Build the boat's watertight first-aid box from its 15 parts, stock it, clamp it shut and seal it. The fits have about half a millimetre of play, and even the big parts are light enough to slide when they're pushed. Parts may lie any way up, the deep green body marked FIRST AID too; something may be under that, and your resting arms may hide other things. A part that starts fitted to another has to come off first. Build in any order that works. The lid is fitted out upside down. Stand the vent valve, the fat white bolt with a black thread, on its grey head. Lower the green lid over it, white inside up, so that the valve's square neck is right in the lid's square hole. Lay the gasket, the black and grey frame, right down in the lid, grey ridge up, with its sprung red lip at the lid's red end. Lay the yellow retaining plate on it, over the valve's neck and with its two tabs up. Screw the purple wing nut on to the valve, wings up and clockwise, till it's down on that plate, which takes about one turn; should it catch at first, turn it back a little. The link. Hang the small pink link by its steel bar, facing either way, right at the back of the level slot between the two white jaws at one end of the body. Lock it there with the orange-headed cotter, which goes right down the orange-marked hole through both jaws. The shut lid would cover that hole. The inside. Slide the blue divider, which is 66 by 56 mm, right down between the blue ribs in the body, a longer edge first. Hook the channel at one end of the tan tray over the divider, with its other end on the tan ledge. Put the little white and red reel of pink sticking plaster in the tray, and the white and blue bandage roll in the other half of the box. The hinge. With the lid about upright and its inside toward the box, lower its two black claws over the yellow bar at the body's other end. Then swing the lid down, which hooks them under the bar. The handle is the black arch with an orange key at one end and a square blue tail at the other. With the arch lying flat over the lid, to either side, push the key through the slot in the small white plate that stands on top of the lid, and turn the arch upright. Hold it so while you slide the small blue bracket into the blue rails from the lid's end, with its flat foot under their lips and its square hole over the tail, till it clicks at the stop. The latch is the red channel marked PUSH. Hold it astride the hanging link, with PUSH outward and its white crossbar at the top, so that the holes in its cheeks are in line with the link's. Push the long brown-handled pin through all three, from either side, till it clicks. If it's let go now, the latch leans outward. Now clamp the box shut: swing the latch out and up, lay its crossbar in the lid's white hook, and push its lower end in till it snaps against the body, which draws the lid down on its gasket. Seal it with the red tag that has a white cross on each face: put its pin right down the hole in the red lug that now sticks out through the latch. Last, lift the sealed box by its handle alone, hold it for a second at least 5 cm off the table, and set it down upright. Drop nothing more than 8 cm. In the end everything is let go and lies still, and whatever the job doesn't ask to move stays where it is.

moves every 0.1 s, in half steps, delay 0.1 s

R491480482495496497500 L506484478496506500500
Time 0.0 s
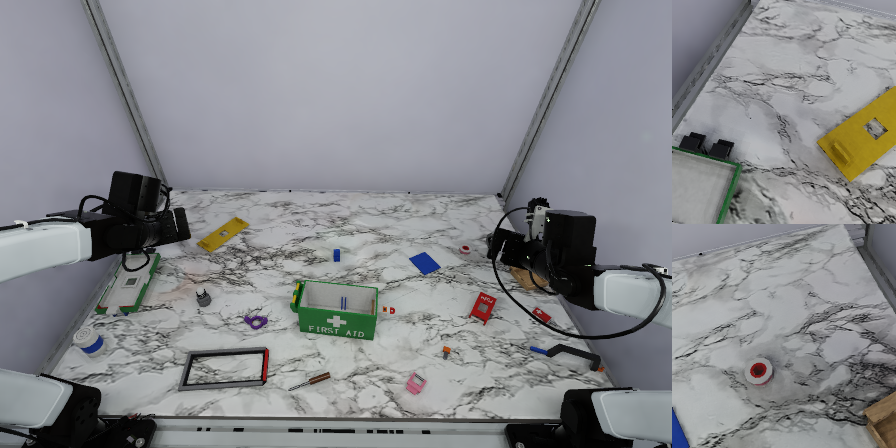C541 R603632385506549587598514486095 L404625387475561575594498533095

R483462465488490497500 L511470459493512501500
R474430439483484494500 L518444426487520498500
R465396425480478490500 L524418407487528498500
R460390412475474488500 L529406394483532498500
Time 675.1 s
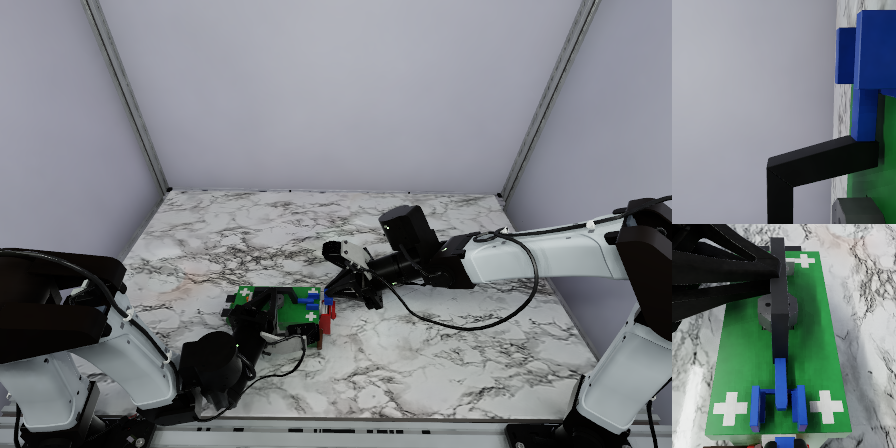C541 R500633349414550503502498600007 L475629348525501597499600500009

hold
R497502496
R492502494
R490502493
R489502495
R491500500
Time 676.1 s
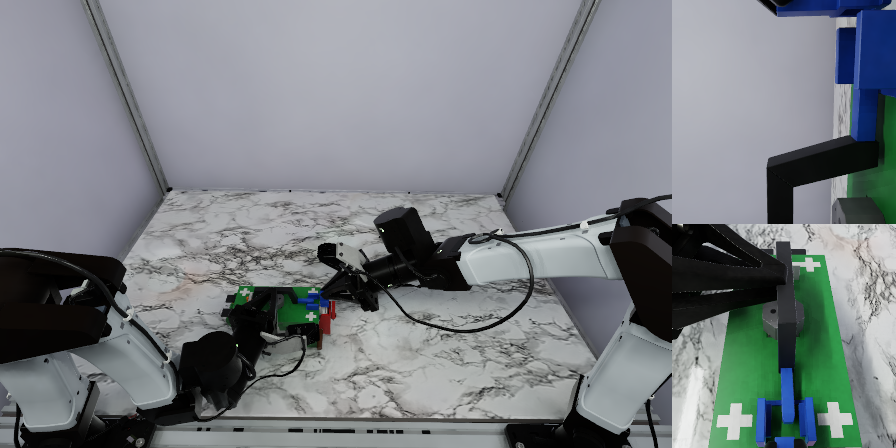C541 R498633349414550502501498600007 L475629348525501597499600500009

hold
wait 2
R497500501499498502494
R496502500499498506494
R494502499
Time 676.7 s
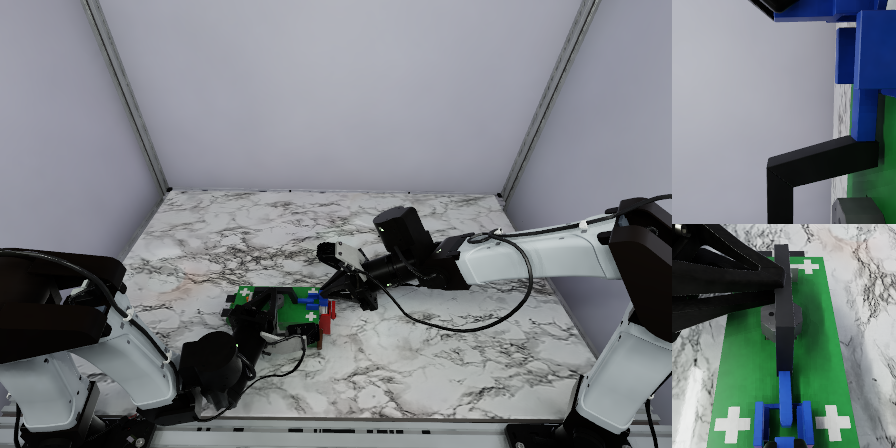C541 R497633349413550503501497600007 L475629348525501597499600500009

R495502497
R497502496
R498502499
R499502497
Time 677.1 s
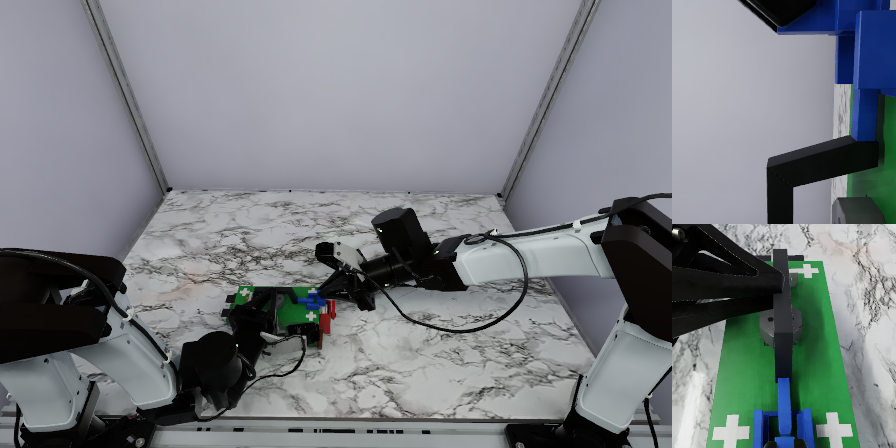C541 R496633349413549502501498600007 L475629348525501597499600500009

hold
hold
hold
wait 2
R502502496
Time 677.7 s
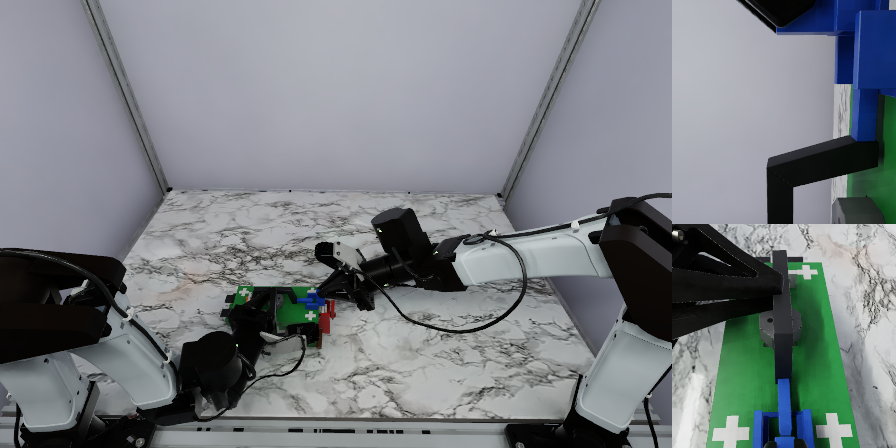C541 R496633349412548502501498600007 L475629348524501597499600500009

R504502497
R504504497
R504504497
R504504497
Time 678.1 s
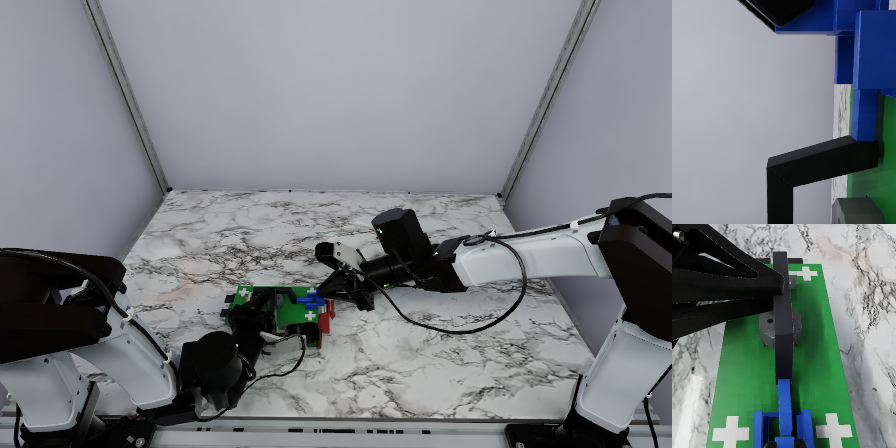C541 R496633349412548502501497600007 L475629348524501597499600500009

R504502497
R502504496
R502506501
R502510505499498497494
R502512505
R501514503
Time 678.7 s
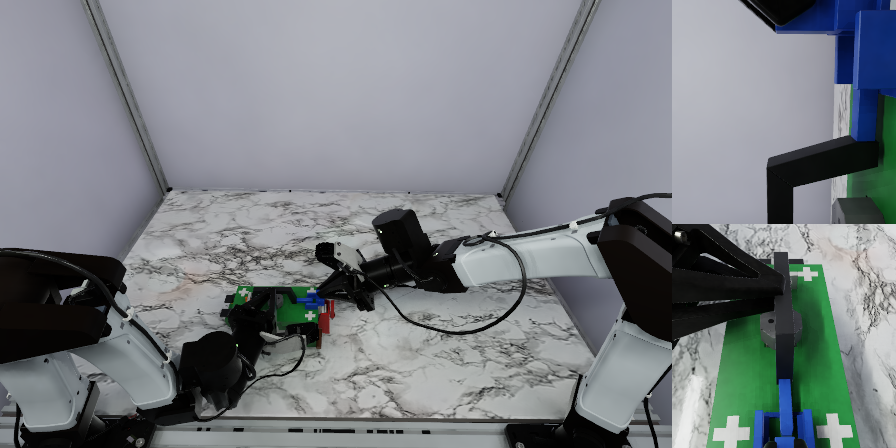C541 R496633349412547502501497600007 L475629348524501597499600500009

R498510499
R497508496
R495506497499498497494
R492506498
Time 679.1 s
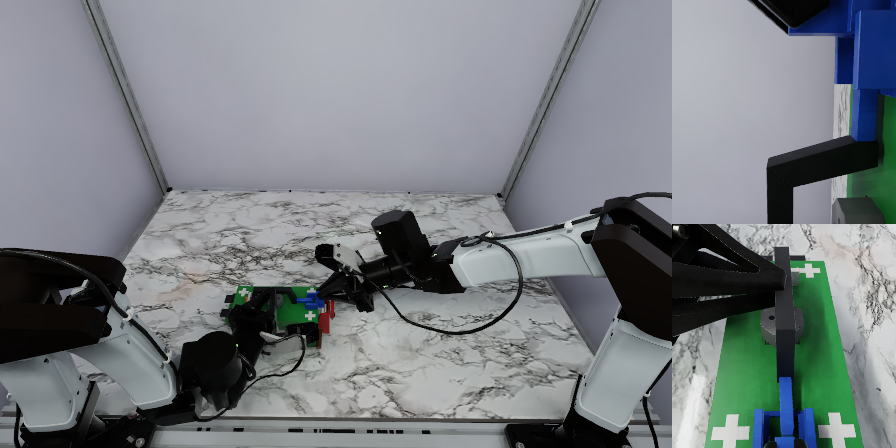C541 R495634349412547501500498600007 L475629348524501597499600500009

R491504500
R490502502
R490502502
R490502502
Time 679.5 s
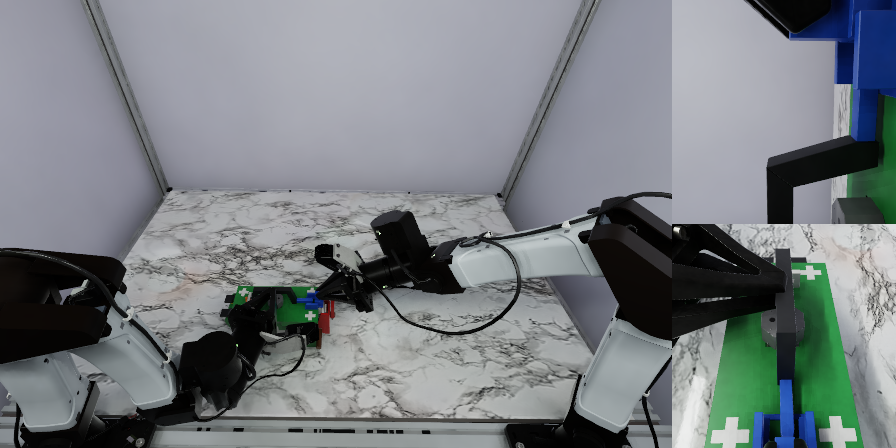C541 R495634349412547501500498600007 L475629348524501597498600500009

R492502503
R493502501
R493502501
R495502502
hold
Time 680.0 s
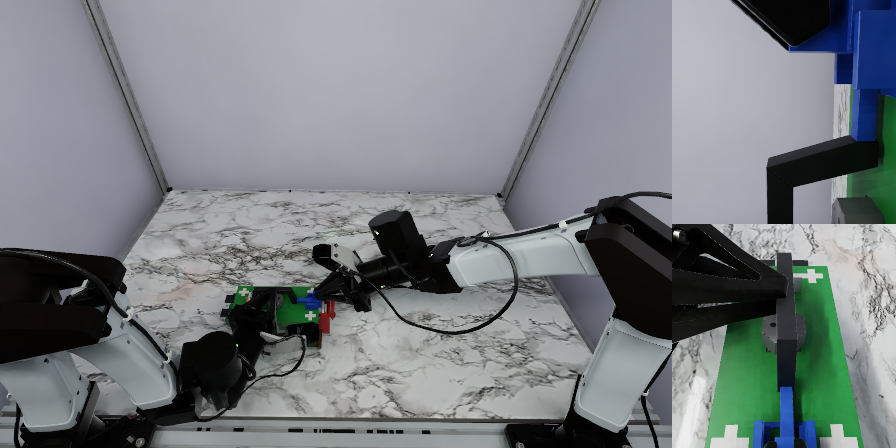C541 R494634349412547500499498600007 L475629348524501597498600500009

hold
hold
hold
hold
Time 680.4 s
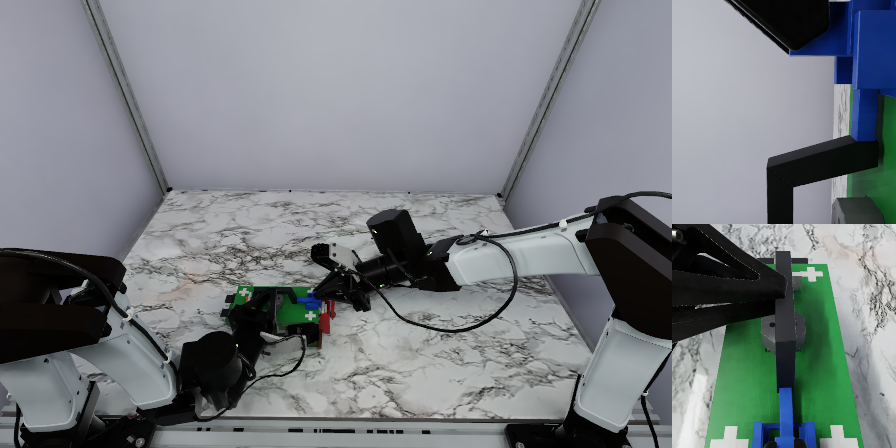C541 R494634349412548500499499600007 L475629348524501597498600500009

hold
L498498499
L496496498499502497492
L496496498
L496498500
L496498500
hold
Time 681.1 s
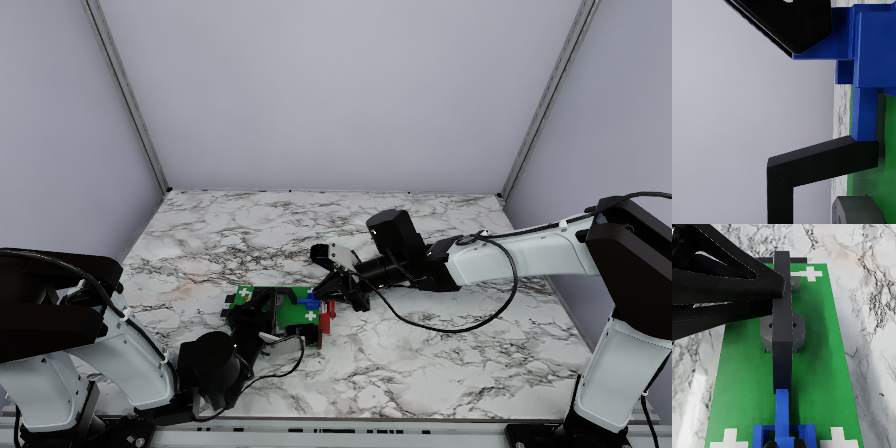C541 R494634349412548501500498600007 L475628348526501597499600499009

L497498501
hold
hold
hold
hold
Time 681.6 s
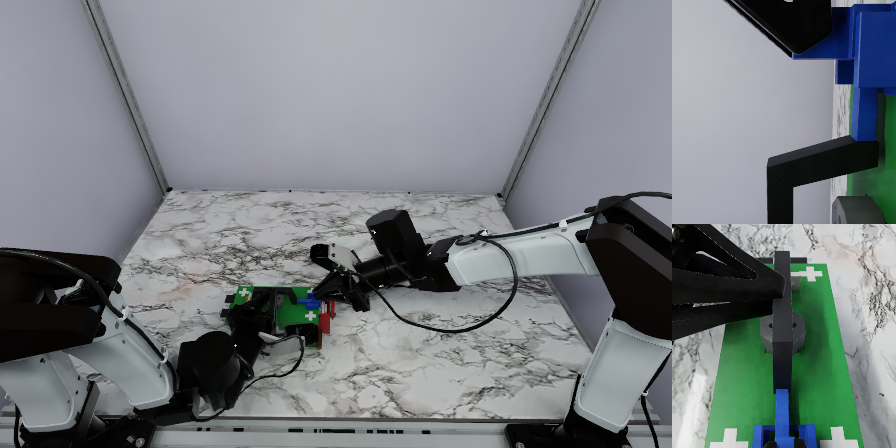C541 R494634349412548501500498600007 L475628348526501597499600499009

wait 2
R500500500499498497494
R496500500501498494494 L497498501
R494500499501498494494
R494500499
R494500499
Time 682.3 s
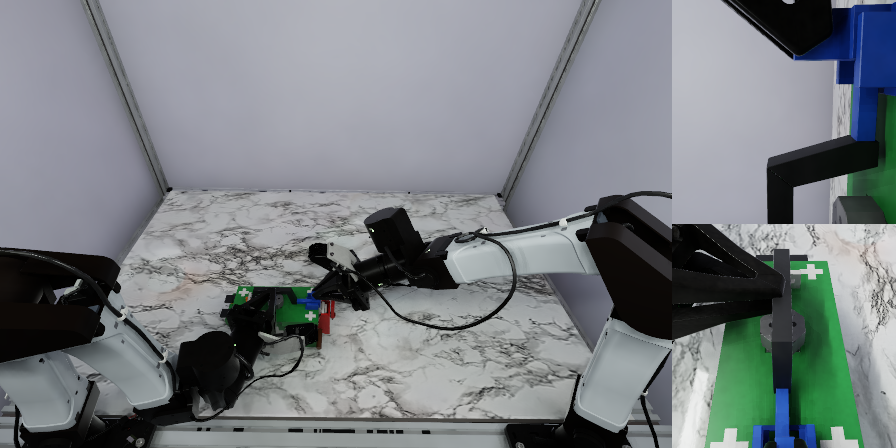C541 R493634349413550500499499600007 L475628348526501597499600499009

R493500501 L500498500
R487494500504498502494 L504498497501500498492
R479486499506496505494 L508496497501504498492
R473480496507496508494 L516494494500508496492
